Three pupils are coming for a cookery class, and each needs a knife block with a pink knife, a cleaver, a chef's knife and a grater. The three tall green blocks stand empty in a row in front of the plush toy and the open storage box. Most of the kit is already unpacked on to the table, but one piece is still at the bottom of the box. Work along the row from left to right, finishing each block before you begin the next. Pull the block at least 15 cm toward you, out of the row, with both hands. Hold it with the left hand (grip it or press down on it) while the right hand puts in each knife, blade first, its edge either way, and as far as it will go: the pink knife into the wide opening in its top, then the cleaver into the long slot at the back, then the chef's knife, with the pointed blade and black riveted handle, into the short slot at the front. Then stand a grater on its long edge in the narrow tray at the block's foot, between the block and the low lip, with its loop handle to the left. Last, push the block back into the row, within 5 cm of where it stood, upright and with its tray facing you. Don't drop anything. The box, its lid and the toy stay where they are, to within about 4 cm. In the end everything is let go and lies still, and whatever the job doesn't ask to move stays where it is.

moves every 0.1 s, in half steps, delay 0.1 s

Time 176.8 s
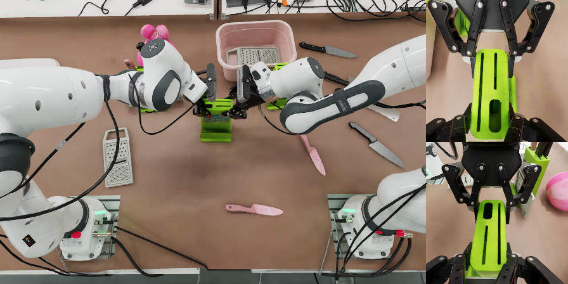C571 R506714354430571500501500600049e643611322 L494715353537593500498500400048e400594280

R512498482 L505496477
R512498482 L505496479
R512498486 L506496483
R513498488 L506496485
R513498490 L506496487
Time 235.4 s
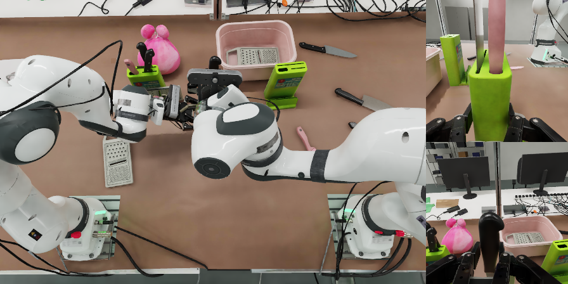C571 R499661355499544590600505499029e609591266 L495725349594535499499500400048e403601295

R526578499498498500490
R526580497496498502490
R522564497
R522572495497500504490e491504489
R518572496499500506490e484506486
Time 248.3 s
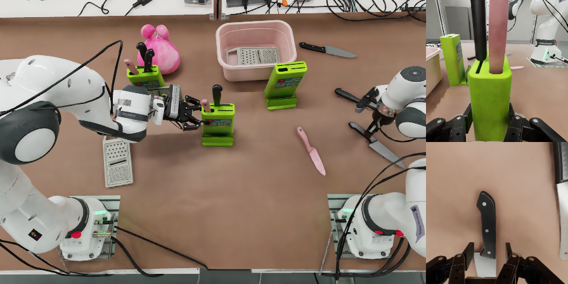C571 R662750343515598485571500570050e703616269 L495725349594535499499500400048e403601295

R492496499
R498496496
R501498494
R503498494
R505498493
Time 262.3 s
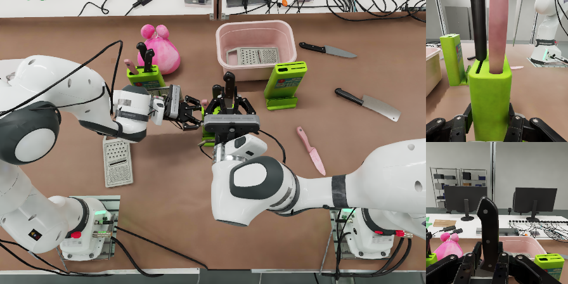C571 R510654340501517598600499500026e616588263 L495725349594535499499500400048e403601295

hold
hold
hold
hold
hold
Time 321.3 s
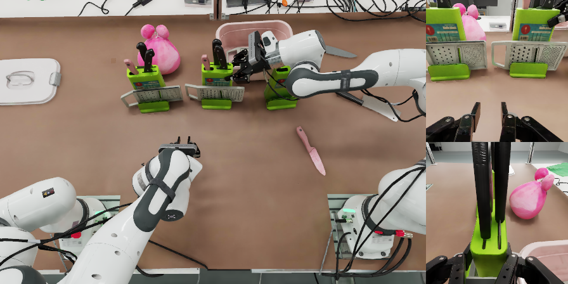C571 R509716393417555503503500600049e662657339 L470734331500554584600501499032e422620210

R504504498500500498527 L538468515489508509540
R504502498500500498522 L553452524484512514539
R502492500502500500508 L549452520481512512527
R506482503 L551450518475512513515
R510480503 L548448516472512516500
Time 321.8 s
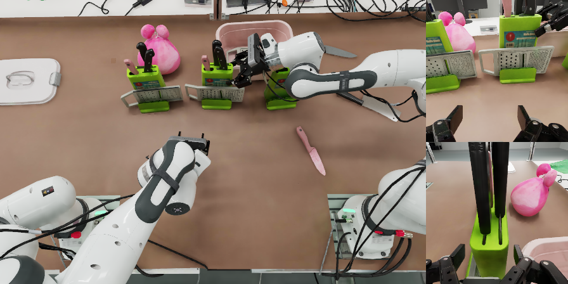C571 R509718393417556502503501600076e662657339 L479727336504556583599507491083e423616217

R514478502 L554444515468512516500
R516478502 L541454509471510512500
R528472501 L544454511469510510500
R538468497 L544452511469512512500
R548462496 L552444514469514514500
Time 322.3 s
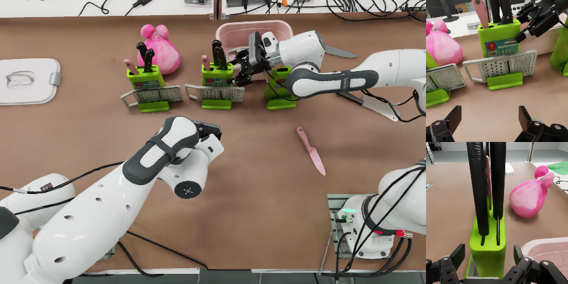C571 R511715394417555503504501600076e665657338 L490716342506565576597515480083e418602235

R546470494 L543456507473510509500
R555466491 L547454506473512507500
R565464490503496494500 L549452506473512507500
R575458489505496491500 L556446509473514509500
R561466488505496491500 L541456505477510507500
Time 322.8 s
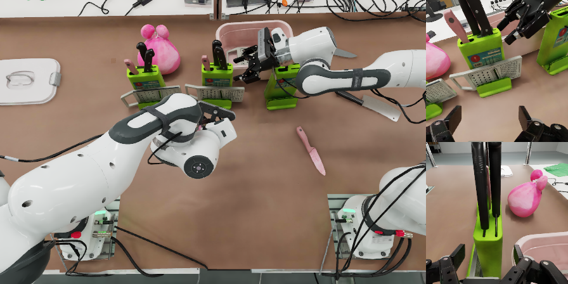C571 R519710394416555503504501600076e672655335 L501708346509573568593518469083e414597249

R573466487506498485500 L545452508478512505500
R583468484508498481500 L548448512478514505500
R595466484509498477500 L556442515476516505500
R609468486511498474500 L563438522478518505500
R615472488511500474500 L566434526478520503500
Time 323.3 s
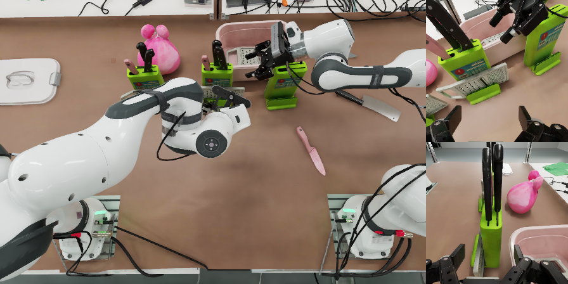C571 R532703393420560504504498600076e682649328 L512702350513578561589518457083e415597256

R617478487511500474500 L568434528480520500500
R593486488509498477500 L549444520484514500500
R591490489507498479500e539438443 L553450524486516500500
R594492492508496481500 L560454529488518498500
R602492497508496481500 L573454537488522498500
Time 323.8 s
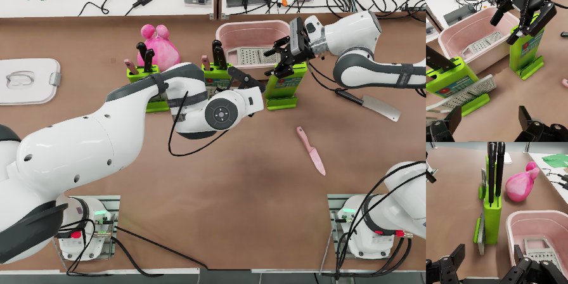C571 R548700392426567506502494600076e691643319 L523696355521583552583514446083e418599263

R589494499506498483500 L561458535492518497500
R593494501506498485509 L568462542491520495500
R595496500504496485509 L576464543491522493500
R603496501502494486509 L589460549491526491500e541536539
R585494502503496490500 L576460545495522491500e536532528
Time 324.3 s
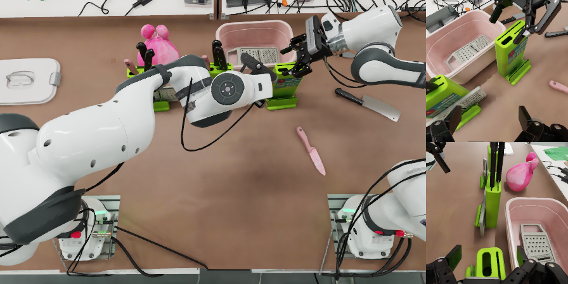C571 R565700393430571505500493600085e699641311 L533695363528585544575509435083e424603269

R587490503501494494500 L580462546497524490500
R587490503500492496500 L586464544497528488500
R595490504498490498500e537512455 L596464546496532484500
R577486506498492500500 L580460542496526486500e534540534
R576484511496492502500 L580464546498526484500e538548532
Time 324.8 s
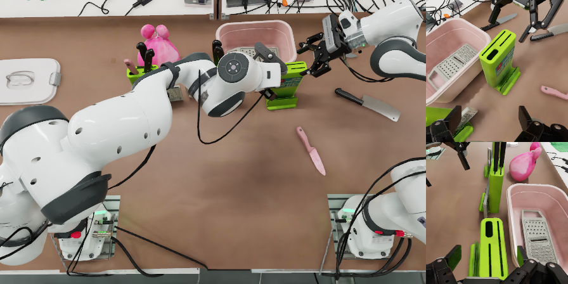C571 R579701393432574502496494600085e704641304 L543698370536585538566505425083e430610276

R570484511495492505500 L582466540500526486500
R566486514493490507500 L585466534500526486500
R554486515495492507500 L576462529501522488500
R540488513495494507500 L567460524499520488500e529544519
R525492509495494507500 L559458519499516488500e527538507
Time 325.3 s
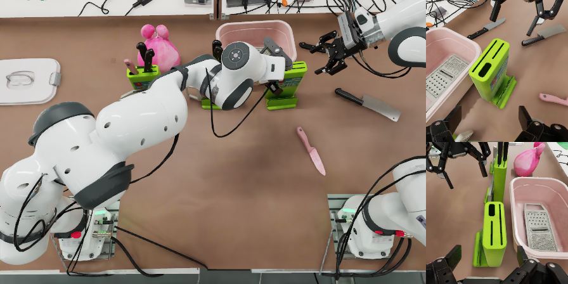C571 R590701394431572495492499600085e707644301 L552704377544583533557502418083e437620282

R517494506497494504500 L556454511499516490500
R513494508497496504500 L553452503501514492500
R513496508 L550448500501512492500
R511496511 L544444501499512490500e517520492
R507502509498496502500 L539444503499510490500e517520490
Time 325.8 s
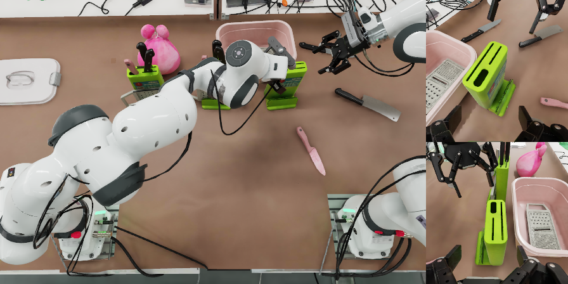C571 R591701394430571493490500600085e708646301 L556707379546583531554501416083e441626283

R501506508 L537446503501510492500
R499508510 L540446497501510494500
R499506510 L539442493501510492500
R501502512 L533438494499508492500
R504500514 L530434494499508492500
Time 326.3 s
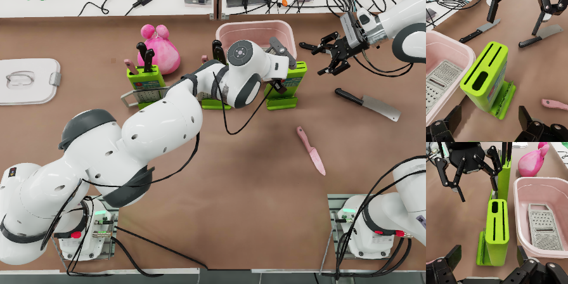C571 R590702393430571491489501599085e708647301 L558709380546583531553502416083e443630283

R506498515 L528432495499508492500
R506498515 L525430493499508492500
R503500512 L525432493499508492500
R501500508 L521440491499506494500
L513460490500504496500
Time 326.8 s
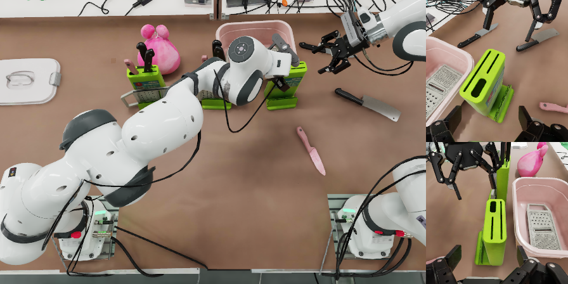C571 R591702395430570491489501599085e707648302 L561703381549582530551501414083e444630283

L503480492
L495494495
L492500497
L492500497
L492500497
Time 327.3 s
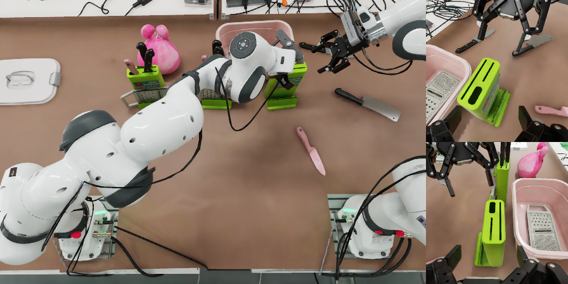C571 R591702395429570491488501599085e707648302 L562700380550581530551501414083e443630282

L492500497
L492500497
L492502497
L496502497
L498502496
L501500496
L503500496
